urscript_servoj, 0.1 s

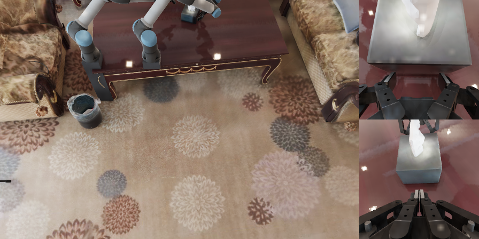R joints -50 -31 58 -143 -121 54, -581 433 658, 15 62 -77, 94 -34 -9, 1. L joints -60 -45 85 -110 -68 225, -502 668 555, -17 -47 -87, -94 34 0, 70. Camera 1570 486 2444, -47 0 -88, 0 100 0
servoj([-0.8761, -0.5416, 1.0125, -2.4994, -2.1131, 0.9427]) # right
rq_move(251) # right
servoj([-1.0541, -0.7786, 1.4912, -1.9243, -1.1833, 3.9345]) # left
rq_move(44) # left

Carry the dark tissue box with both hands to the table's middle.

rq_move(254) # right
servoj([-1.0549, -0.7786, 1.4912, -1.9243, -1.1827, 3.9353]) # left
rq_move(57) # left
